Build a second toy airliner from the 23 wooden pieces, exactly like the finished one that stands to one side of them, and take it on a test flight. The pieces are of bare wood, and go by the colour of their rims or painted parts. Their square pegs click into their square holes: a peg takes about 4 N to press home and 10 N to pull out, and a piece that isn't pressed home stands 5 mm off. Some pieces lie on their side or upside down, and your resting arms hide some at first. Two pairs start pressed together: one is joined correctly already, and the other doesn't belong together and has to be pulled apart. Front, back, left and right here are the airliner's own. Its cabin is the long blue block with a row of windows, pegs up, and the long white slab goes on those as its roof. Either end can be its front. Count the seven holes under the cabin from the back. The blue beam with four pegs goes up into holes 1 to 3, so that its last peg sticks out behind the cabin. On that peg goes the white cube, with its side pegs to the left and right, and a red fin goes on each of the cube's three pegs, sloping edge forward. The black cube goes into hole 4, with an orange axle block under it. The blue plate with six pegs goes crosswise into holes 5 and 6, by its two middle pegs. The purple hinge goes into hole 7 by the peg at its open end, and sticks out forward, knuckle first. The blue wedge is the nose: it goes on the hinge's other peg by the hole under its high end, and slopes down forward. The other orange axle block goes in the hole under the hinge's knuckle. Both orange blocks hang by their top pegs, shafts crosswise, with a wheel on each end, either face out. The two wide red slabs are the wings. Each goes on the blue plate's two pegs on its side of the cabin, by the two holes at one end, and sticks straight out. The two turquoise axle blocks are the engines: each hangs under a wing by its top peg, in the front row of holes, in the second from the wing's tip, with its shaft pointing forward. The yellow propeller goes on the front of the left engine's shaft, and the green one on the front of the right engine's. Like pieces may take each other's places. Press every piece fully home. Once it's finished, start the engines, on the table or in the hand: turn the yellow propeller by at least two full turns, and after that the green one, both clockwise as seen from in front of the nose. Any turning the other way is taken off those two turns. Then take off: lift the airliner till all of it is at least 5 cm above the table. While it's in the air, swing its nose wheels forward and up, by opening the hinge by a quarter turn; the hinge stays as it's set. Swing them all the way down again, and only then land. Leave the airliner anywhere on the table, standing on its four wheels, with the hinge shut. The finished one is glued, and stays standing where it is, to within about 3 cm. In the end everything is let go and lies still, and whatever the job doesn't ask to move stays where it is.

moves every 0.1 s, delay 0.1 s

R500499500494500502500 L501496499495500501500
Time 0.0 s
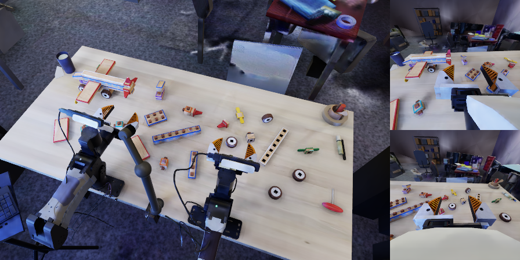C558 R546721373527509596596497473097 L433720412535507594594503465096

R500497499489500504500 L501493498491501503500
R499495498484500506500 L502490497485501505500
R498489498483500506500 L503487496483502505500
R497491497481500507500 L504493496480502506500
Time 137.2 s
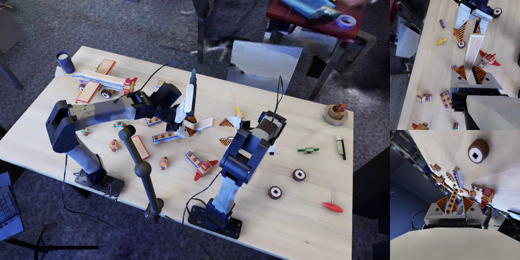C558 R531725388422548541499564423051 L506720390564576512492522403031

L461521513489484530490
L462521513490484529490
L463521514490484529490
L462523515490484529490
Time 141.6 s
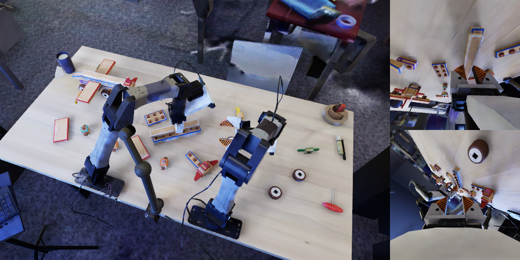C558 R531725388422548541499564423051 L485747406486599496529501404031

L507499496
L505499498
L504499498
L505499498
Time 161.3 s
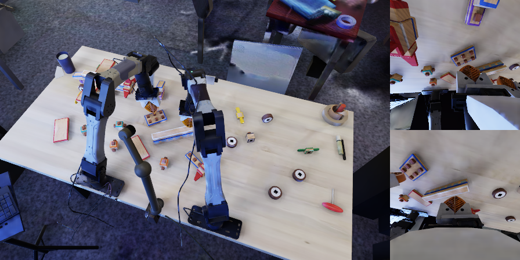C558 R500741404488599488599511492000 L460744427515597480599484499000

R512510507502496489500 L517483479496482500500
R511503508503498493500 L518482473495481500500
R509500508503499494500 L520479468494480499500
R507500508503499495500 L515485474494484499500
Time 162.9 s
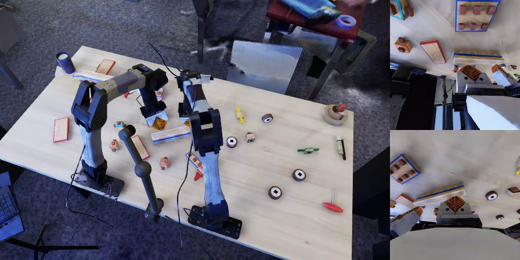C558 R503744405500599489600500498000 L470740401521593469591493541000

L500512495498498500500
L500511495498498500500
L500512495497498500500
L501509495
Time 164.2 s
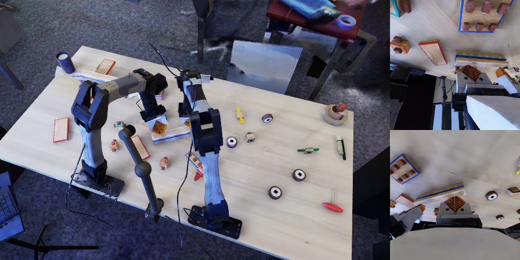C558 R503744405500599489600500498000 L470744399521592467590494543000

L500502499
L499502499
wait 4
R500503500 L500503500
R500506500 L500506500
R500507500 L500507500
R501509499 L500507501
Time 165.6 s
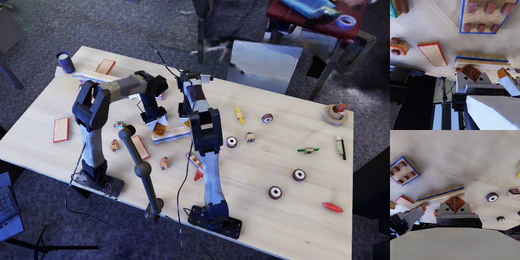C558 R503746406500599490600500498000 L470747398521592466590495543000

R502518492495500498500 L492512505502501505500
R502515492495500498500 L492511505502501505500
R502518491494500499500 L492513505502501506500
R502521490493500498500 L490516506502501506500
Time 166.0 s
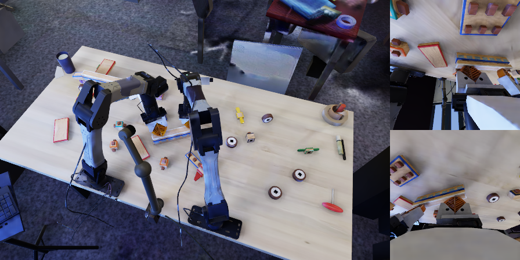C558 R503748406500599488600500498000 L470748398520592467590496543000

R503523489493500498500 L490517506502501507500
R503526488492500498500 L488520507503501508500
R503530487491500498500 L486523507503502509500
R503531486491500498500 L485524508503502510500
R504535485490500497500 L484527508504502511500
R504538483488500497500 L482530509504502512500
R505539482488500497500 L481531509504502512500
R505542480487500496500 L479534509504502514500
R505545479486500496500 L477536510504503514500
R506547478485500496500 L476538510504503515500
R506550477485500496500 L475540510505503516500
R506552476484500496500 L473542511505503517500
R507555475483500495500 L472544511505503518500
R507555475483500495500 L472543511505503518500
R507553475483500495500 L472541511505503517500
R500500500500500500500 L500500500500500500500
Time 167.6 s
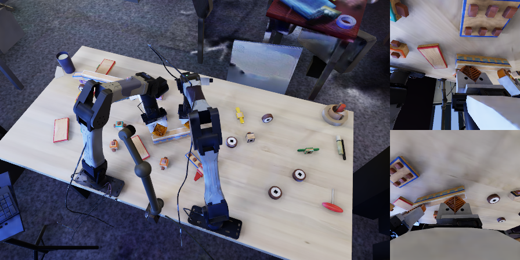C558 R503749407500599488600500498000 L470749399520592467590496543000

R500500500 L500500500500500500500
R500500500 L499500501
L498500502
L498500502
R501493499 L497484503502500500500
R502485499 L497469505
R508480499500500499500 L496461510506506499500
R513479497 L496458515510513497500
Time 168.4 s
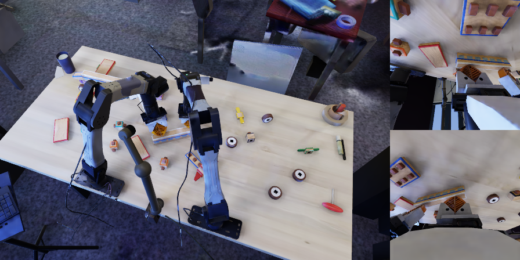C558 R503747408499599490600500498000 L470747399519592467591496542000

R522486494499501497500 L492468516512519496500
R529490493499501496500 L489476516512523497500
R536491495500502496500 L488483518513526497500
R540491494501501495500 L488487521514527497500
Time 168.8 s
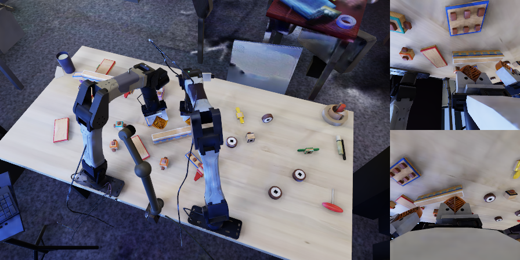C558 R506744408500599490600500498000 L471739403519594471596489526000

R541489493502501495500 L488491523514527498540
R541487494504501495500 L488494524514527499540
R543486497505501495500 L489496526514528499540
R545487497506501495500 L489499527513528499540
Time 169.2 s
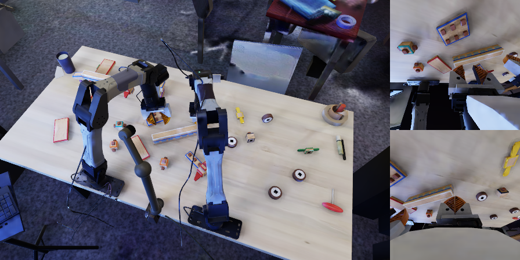C558 R516745407502599488600497496000 L469737407516596478599484500041

R547489496506500495500 L489501528513528500540
R547491494505500495500 L489502529513528500525
R534490496505499495500 L491501531513529500509
R521490499505499496500 L492501532514529500500
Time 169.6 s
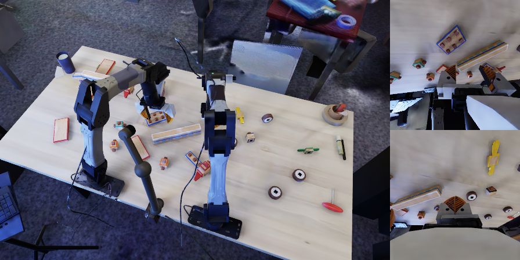C558 R529744406504599491600495494000 L467738411512598483595484473087

R510490499504499497500 L492501533514529500500
R506490498503499498500 L492502532513529501500
R505490497502500498500 L492502534513529501500
R505490496502500498500 L493503535513529502500
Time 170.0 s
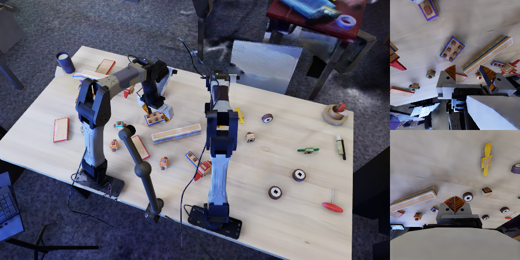C558 R532744406506600492600494495000 L466739416509599488584486448088

R505491497 L492504534513529502500
R503494498 L492504534513529503500
R502498499 L492507534512529503500
R501502499 L492508534512527503500
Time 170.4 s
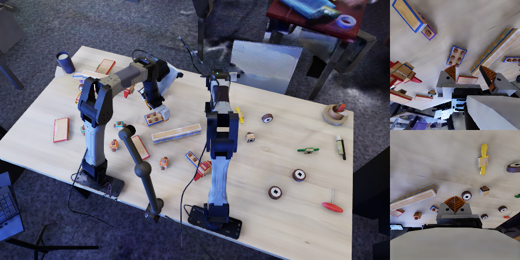C558 R533741406507600495600493495000 L464742422505600494567492426088

R500502499 L493507530510521503500
R500502499 L494507525508516502500
R500502499 L495508520506511502500
R500502499 L495510517505508502500
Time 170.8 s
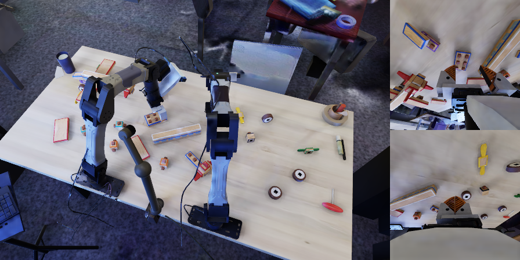C558 R533741406507600495600492495000 L463745427503600499551498414088

R500502499 L494511515505507502500
R500502499 L493512513504506502500
R500502499 L493511513504505502500
L494510514504505502500
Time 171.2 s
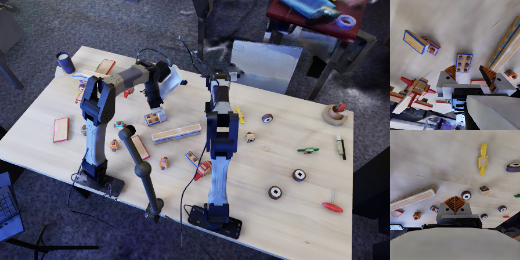C558 R533741406507600495600492495000 L463747428502600501545500411088

L494508514504503501500
L495505512504502501500
L495503511503501501500
L495502510503501501500
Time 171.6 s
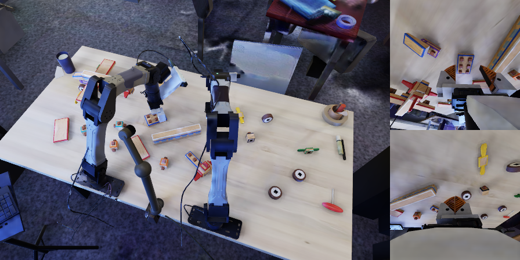C558 R533741406507600495600492495000 L463749429502600502542501409088

L495501510503501501500
L495501510503500501500
L495501508
L497501506
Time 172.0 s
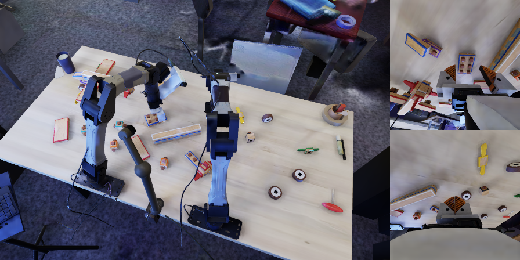C558 R533741406507600495600492495000 L462749430501600503542502409088

L498501503
hold
hold
hold
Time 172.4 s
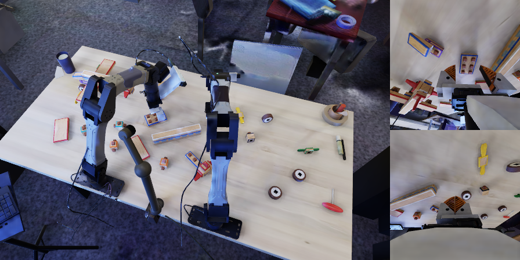C558 R533741406507600495600492495000 L461750431500600504542504409088

hold
L502507497498500500500
L502513495497500499500
L503516494496500499500
L502516494497500499500
L503513496
L504511497
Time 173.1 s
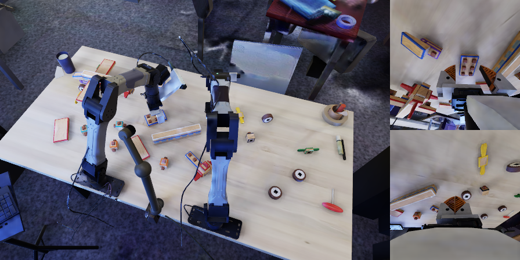C558 R533741405507600495600492495000 L461754431499600502542503409088

L505510498
L505511497
L505511497
L504510496
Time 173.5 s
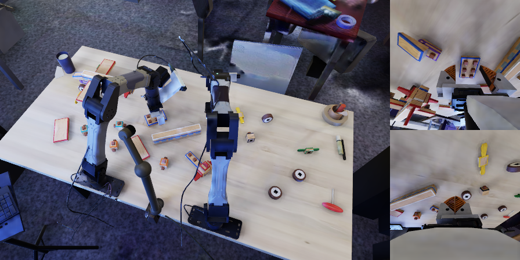C558 R533742405507600494600492495000 L461757431500600503542503409088

L505507497
L505504497
L505502497
L504502496
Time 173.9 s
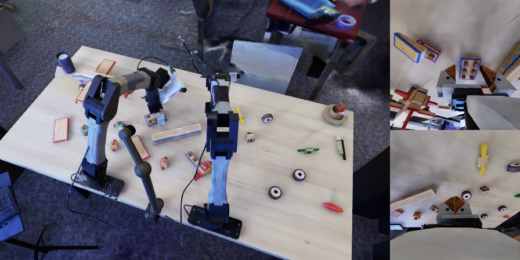C558 R533742405507600494600492495000 L461759431500600503542503409088

L504502496
L504502496
L504501496
L503501496
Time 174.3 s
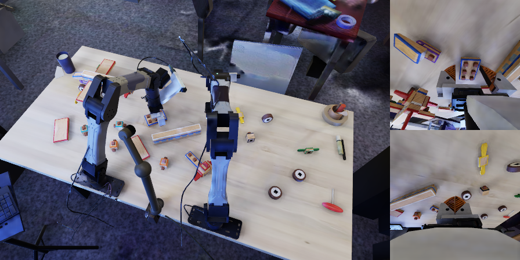C558 R533742405507600494600492495000 L461759431501600503542502409088

L502501497
hold
hold
hold
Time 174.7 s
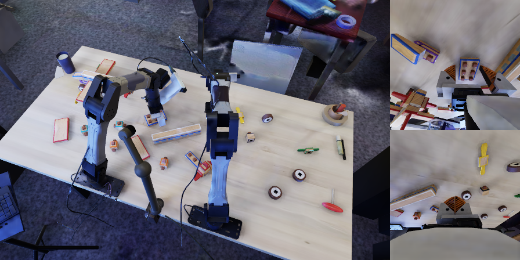C558 R533742405507600494600492495000 L462759430501600502542501409088

L500500500499500501460
L499500500499500501460
L500499501500500500460
L500499501500500500460
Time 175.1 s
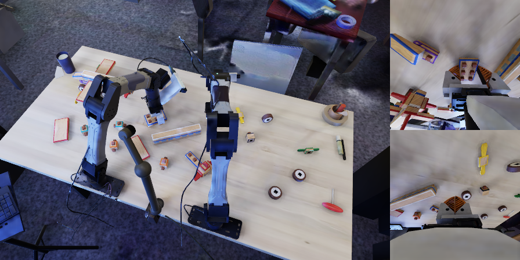C558 R533742405507600494600492495000 L462760430501600501542501409062

L500499501500500500460
L500499501500500500460
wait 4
L501489501500499500490
L501479501500498501490
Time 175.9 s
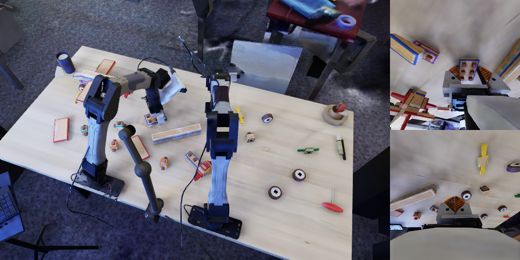C558 R533742405507600494600492495000 L462760430501600501542500409063

L504476504500492500490
L506479507501485500490
L507487506500479500490
L508495505499476501490
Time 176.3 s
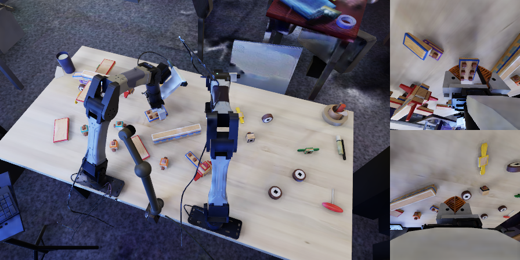C558 R533742405507600494600492495000 L463753433501600502549501413063

L510500504499475501490
L512501504499474500490
L514502504500474500490
L514503504500474500490
